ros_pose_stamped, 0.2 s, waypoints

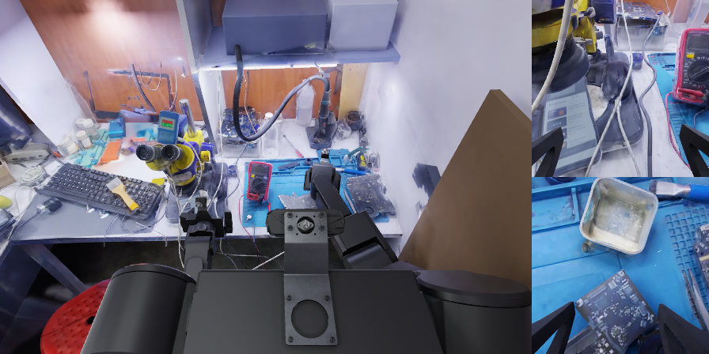R 598 -132 43, 45 -14 -88, -21 -98 5, 71. L 448 232 107, 95 2 -32, 2 -100 0, 99. Camera -126 40 865, 69 2 -73, 1 -100 -2
right_pose: {position: {x: 0.5977, y: -0.1325, z: 0.0433}, orientation: {x: 0.966, y: -0.098, z: 0.236, w: 0.049}}
right_gripper: {position: 0.0710}
left_pose: {position: {x: 0.4483, y: 0.2325, z: 0.1069}, orientation: {x: -0.813, y: -0.010, z: -0.583, w: 0.006}}
left_gripper: {position: 0.0992}

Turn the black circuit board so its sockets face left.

right_pose: {position: {x: 0.6058, y: -0.1223, z: 0.0533}, orientation: {x: 0.954, y: -0.170, z: 0.238, w: 0.062}}
right_gripper: {position: 0.0493}
left_pose: {position: {x: 0.4484, y: 0.2325, z: 0.1070}, orientation: {x: -0.812, y: -0.010, z: -0.583, w: 0.006}}
